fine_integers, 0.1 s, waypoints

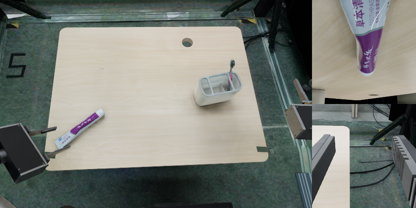R 500 -332 256, 94 -10 -33, -9 -99 6, 37. L 415 412 56, 40 -54 -74, 80 60 0, 77. Camera 246 129 807, 35 -6 -93, -5 -100 4
49992,-33190,25570,24846,-594,17563,3729,41536,41160,5629,10939,21878,-4282,7742

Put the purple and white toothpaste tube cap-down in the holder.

49998,-33182,25579,24885,-535,17501,3772,42040,40757,4739,11263,21787,-4304,6731
